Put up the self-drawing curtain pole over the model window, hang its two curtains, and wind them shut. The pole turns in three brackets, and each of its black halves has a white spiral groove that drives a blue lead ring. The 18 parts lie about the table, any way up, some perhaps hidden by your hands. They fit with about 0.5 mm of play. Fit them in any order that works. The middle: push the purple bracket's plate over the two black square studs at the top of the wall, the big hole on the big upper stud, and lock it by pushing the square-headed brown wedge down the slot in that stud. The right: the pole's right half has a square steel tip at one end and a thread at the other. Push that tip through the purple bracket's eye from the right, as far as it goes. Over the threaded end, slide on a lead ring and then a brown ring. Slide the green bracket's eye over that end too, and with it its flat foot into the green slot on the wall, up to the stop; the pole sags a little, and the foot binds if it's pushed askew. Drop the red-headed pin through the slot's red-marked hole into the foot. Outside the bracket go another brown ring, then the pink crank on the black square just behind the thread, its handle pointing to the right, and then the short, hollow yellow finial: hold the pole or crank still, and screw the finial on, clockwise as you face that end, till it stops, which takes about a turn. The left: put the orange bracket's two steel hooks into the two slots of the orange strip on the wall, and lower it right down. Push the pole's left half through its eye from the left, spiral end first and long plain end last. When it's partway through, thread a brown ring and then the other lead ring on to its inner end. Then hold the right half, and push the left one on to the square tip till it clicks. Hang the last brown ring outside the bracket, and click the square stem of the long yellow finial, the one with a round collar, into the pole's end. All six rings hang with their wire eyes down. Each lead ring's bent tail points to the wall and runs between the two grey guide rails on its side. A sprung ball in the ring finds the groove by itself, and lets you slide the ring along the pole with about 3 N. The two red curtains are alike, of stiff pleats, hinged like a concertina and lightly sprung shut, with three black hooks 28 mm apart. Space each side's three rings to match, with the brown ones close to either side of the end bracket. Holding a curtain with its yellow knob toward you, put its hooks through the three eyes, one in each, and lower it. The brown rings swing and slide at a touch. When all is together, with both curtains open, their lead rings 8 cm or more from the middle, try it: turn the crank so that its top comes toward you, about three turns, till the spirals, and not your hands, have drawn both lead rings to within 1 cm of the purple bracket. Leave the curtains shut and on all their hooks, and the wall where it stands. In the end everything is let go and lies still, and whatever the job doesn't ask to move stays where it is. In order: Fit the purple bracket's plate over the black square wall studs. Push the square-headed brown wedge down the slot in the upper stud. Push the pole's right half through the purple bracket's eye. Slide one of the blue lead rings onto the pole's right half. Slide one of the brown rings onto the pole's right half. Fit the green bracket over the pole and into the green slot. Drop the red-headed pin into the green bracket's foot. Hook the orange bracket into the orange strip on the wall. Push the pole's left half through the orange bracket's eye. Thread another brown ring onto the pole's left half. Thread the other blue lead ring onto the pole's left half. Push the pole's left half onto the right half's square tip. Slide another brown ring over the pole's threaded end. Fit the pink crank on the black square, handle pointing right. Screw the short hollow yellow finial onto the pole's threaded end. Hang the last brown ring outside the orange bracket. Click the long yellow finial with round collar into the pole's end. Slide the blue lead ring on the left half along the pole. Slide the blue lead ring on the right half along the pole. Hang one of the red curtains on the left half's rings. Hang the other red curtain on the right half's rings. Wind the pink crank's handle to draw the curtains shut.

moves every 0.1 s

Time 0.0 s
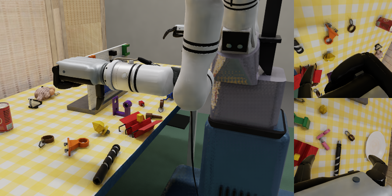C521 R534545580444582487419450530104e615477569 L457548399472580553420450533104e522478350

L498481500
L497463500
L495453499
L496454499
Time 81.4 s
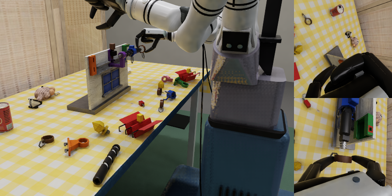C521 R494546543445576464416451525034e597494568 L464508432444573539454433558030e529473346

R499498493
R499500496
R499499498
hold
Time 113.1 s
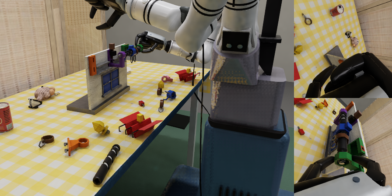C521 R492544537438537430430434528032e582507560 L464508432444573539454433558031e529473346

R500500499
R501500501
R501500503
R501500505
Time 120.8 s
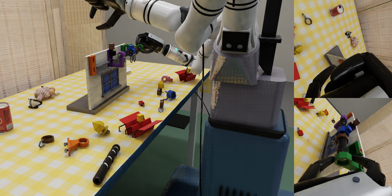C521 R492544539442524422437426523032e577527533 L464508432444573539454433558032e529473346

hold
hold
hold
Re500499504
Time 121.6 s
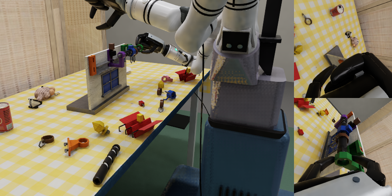C521 R492544539443525422437426523032e577526536 L464508432444573539454433558032e529473346

R501499500e504482532
R501498500e504481534
Re504480535
Re504478540
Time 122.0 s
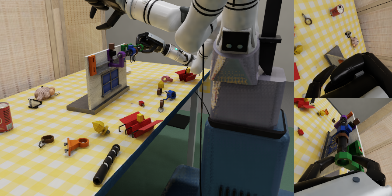C521 R492544539442525422437426523032e577527534 L464508432444573539454433558032e529473346

Re504476543
Re503476544
R500501498e501475544
R500502497e496474543
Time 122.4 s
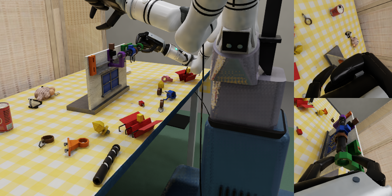C521 R492543540441525423438425523032e580527535 L464508432444573539454433558032e529473346

R501503497e492474541
R501504497e488474537
R502505497e485476532
R502506497e483478528
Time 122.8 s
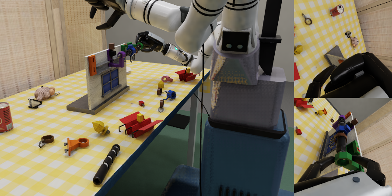C521 R492543540441524423438425524032e582525540 L464508432444573539454433558032e529473346

R502505497e482480523
R501504497e482483518
R501503498e484486514
R501503498e487489510
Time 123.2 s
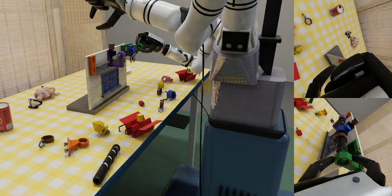C521 R492543540442524422437426525032e580523543 L464508432444573539454433558032e529473346

R501502498e491492507
R501501497e496494506
R500500498e499496505
Re500496505
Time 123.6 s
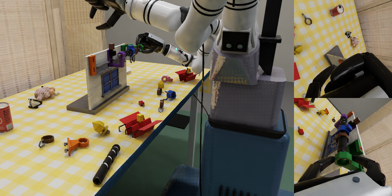C521 R492544540442525422436426523032e578522543 L464508432444573539454433558032e529473346

R500499498e500496506
R500499498e501496507
Re501496506
Re500496506
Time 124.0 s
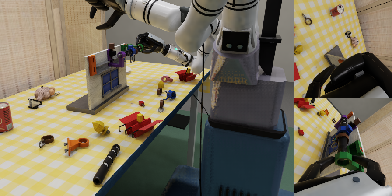C521 R492544539443525422436426523032e578522543 L464508432444573539454433558032e529473346

Re500496506
Re501496506
Re501496506
Re501496506
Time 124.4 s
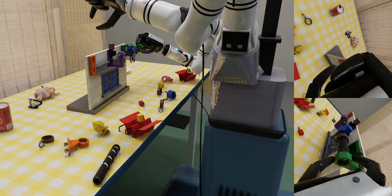C521 R492544539443525422437426523032e578522543 L464508432444573539454433558032e529473346

Re500496506
Re500496506
Re501496506
Re501496506
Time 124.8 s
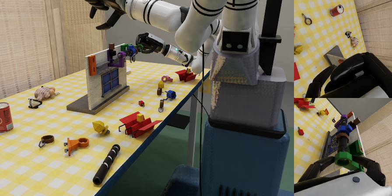C521 R492544539443525422436426523032e578522543 L464508432444573539454433558032e529473346

Re501496506
Re500496506
Re500496506
Re501496506
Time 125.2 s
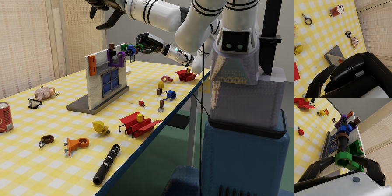C521 R492544539442525422436426523032e578522543 L464508432444573539454433558032e529473346

Re501496506
Re501496506
Re500496506
Re500496506
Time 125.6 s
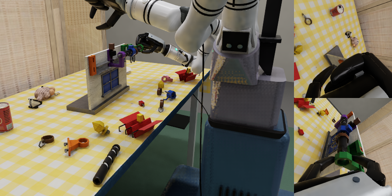C521 R492544539442525422436426523032e578522543 L464508432444573539454433558032e529473346

Re501496506
Re501496506
Re501496506
Re500496506
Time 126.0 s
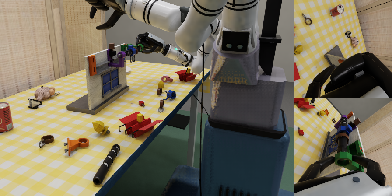C521 R492544539443525422437426523032e578522543 L464508432444573539454433558032e529473346

Re500496506
Re501496506
Re501496506
Re501496506
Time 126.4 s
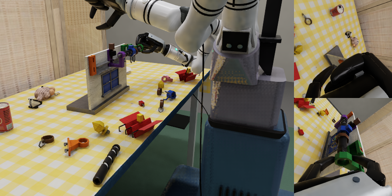C521 R492544539443525422437426523032e578522543 L464508432444573539454433558032e529473346

Re500496506
Re500496506
Re501496506
Re501496506
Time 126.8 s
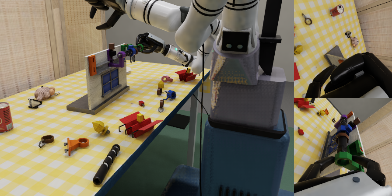C521 R492544539442525422437426523032e578522543 L464508432444573539454433558032e529473346

Re501496506
Re500496506
Re500496506
Re501496506
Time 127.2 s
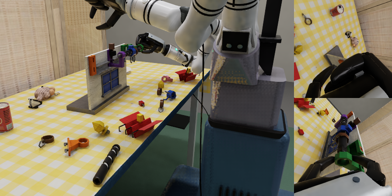C521 R492544539442525422436426523032e578522543 L464508432444573539454433558032e529473346

Re501496506
Re501496506
Re500496506
Re500496506
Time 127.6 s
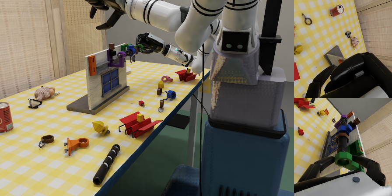C521 R492544539442525422436426523032e578522543 L464508432444573539454433558032e529473346

Re501496506
Re501496506
Re501496506
Re500496506
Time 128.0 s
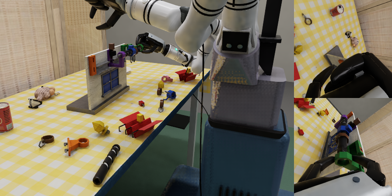C521 R492544539443525422437426523032e578522543 L464508432444573539454433558032e529473346

Re500496506
Re501496506
Re501496506
Re501496506
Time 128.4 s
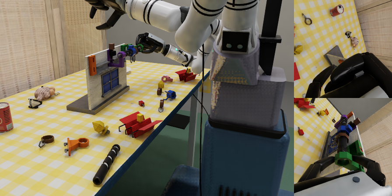C521 R492544539443525422437426523032e578522543 L464508432444573539454433558032e529473346

Re500496506
Re500496506
Re501496506
Re501496506
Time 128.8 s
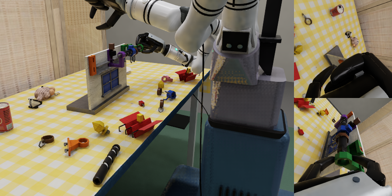C521 R492544539442525422437426523032e578522543 L464508432444573539454433558032e529473346

Re501496506
Re500496506
Re500496506
Re501496506
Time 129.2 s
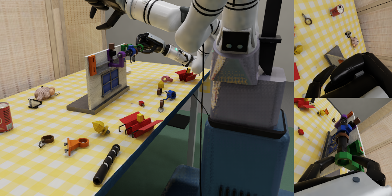C521 R492544539442525422436426523032e578522543 L464508432444573539454433558032e529473346

Re501496506
Re501496506
Re500496506
Re500496506
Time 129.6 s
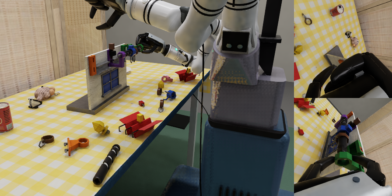C521 R492544539442525422436426523032e578522543 L464508432444573539454433558032e529473346

Re501496506
Re501496506
Re501496506
Re500496506
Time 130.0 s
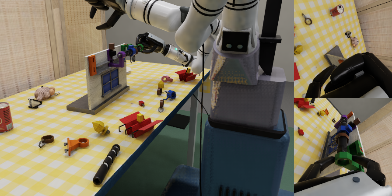C521 R492544539443525422437426523032e578522543 L464508432444573539454433558032e529473346

R500499499e502495507
R499499497e503495508
R498499497e503496507
R498499497e503496507
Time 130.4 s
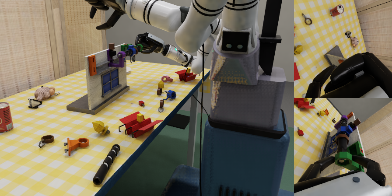C521 R492544538443525422437426523032e579521544 L464508432444573539454433558032e529473346

R499499498e503497506
R499499498
R498500498499501499490
R498500498499500498490
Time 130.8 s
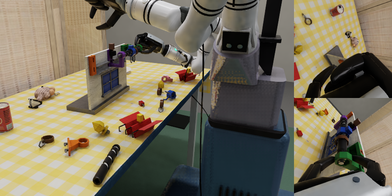C521 R491544537442525422436427524032e579520546 L464508432444573539454433558032e529473346

R499499498499499500490
R499499498501500503490e498512483
R499499496501500502490e503507492
R499499496499500500490
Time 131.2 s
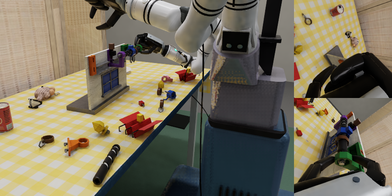C521 R491544537442525423437426523032e580522544 L464508432444573539454433558032e529473346

R499498497
R499499497
R499499497
R499499497
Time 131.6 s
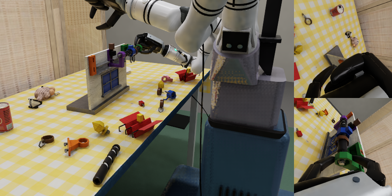C521 R491544537442525422436427524032e580521545 L464508432444573539454433558032e529473346

R499499497
R499499497
R499499497
R499499497
R499499497
R499499497
R499499497
R499499497
R499499497
R500499498
R500499499
R501499500
R502499501
R501500501501500502490
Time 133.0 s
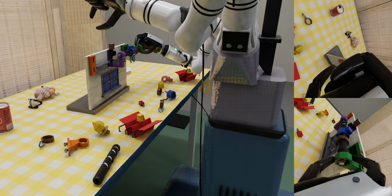C521 R491544537443525422436426523032e580522544 L464508432444573539454433558032e529473346

R501501500501500503490
R500501498502501504490
R501500498502502502490
hold
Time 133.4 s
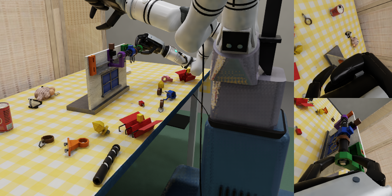C521 R492545537441525423439424523032e577525537 L464508432444573539454433558032e529473346

hold
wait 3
R500499499499499499490
R500500500498498497490
R500500499499498497490
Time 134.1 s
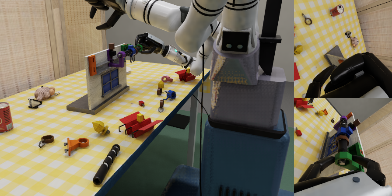C521 R491544537441525423438425523032e578524539 L464508432444573539454433558032e529473346

Re511491521
R500500498
R500501497
R500501497
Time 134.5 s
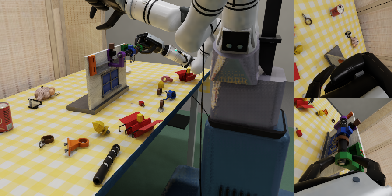C521 R491544537442525423437426523032e581522544 L464508432444573539454433558032e529473346

R499501497
R499500497
R499499497
R499498497
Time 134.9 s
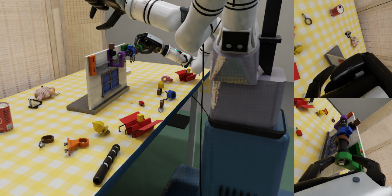C521 R491544537442525423437426523032e581522545 L464508432444573539454433558032e529473346

R499497497
R499497497
R499498496
R499498496499499500490
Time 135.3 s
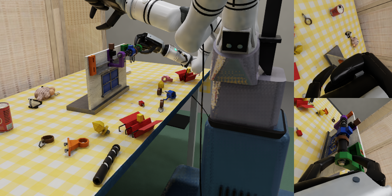C521 R491544537442526423436426523032e582521546 L464508432444573539454433558032e529473346

R499498496
R499498496
R500498496
R500498496
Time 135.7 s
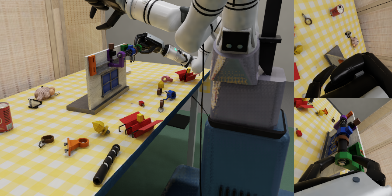C521 R491544537442526423436427524032e582521546 L464508432444573539454433558032e529473346

R500498496
R500498496
R500498496
R500498496
R500498496
R500498496
R500498496
R500498496
R500498496
R500498496
R500498497
R501498498
R501498499500500501490
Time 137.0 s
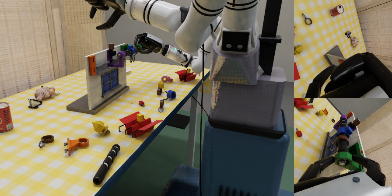C521 R491544537442526423436427524032e582521546 L464508432444573539454433558032e529473346

R501499500
R502499500
R502499501500501501490
R502501500500505500490
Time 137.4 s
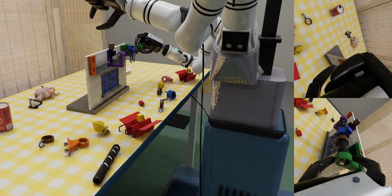C521 R492544537440525424438426524032e582521546 L464508432444573539454433558032e529473346

R501502499500508500490
R500501500498504499490
R500501500
R499501500
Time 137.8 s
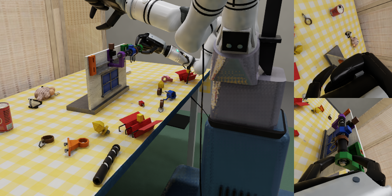C521 R492544536436525427439426528032e585521547 L464508432444573539454433558032e529473346

hold
R499501499
R499501498
R499501498
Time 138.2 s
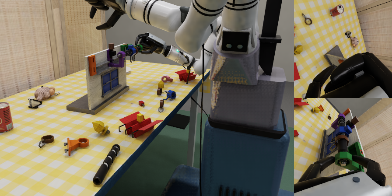C521 R492544536436525428439426529032e585521547 L464508432444573539454433558032e529473346

R499501498
R499501498
R499501498
R499501498
R499501498
hold
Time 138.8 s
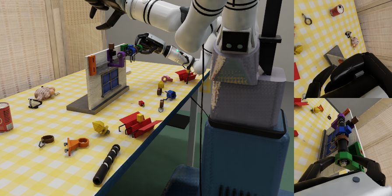C521 R491544536436525428439426529032e585521547 L464508432444573539454433558032e529473346

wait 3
R500500499
R500499499500498500490
R500499500
R500499500501498500490
